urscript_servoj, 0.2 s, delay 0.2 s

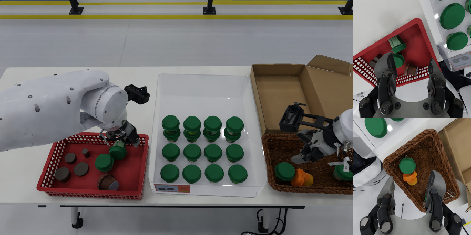R joints 5 -27 -10 -89 -9 -29 57, 475 -302 161, 18 28 -94, 84 -54 0, 68. L joints -17 -60 31 -79 -18 13 -55, 518 174 149, 19 -6 -98, -51 -86 -5, 65. Camera 153 18 773, 57 2 -82, 1 -100 -2
servoj([0.0837, -0.4761, -0.1758, -1.5544, -0.1599, -0.5066, 0.9954]) # right
rq_move(111) # right
servoj([-0.3022, -1.0512, 0.5461, -1.3822, -0.3189, 0.2186, -0.9527]) # left
rq_move(117) # left

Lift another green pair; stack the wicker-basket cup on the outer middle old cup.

servoj([-0.0633, -0.4385, -0.1477, -1.5221, -0.3076, -0.5935, 0.8471]) # right
rq_move(114) # right
servoj([-0.2795, -1.1665, 0.5516, -1.3310, -0.2872, 0.4612, -1.0374]) # left
rq_move(115) # left
